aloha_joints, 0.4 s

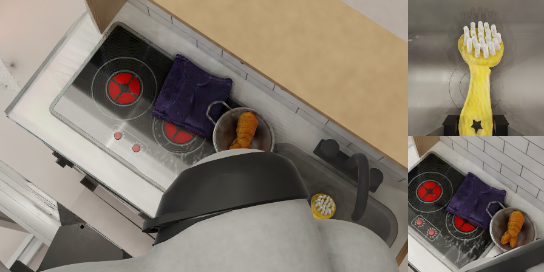R joints -43 45 0 -144 -20 196 21, 327 -242 32, 14 0 -99, 0 -100 0, 29. Camera 198 -151 1107, 17 12 -98, 57 -82 0
[-0.756, 0.784, 0.000, -2.522, -0.344, 3.420, 0.363, 0.37]

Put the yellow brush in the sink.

[-0.740, 0.835, -0.011, -2.490, -0.335, 3.443, 0.360, 0.33]
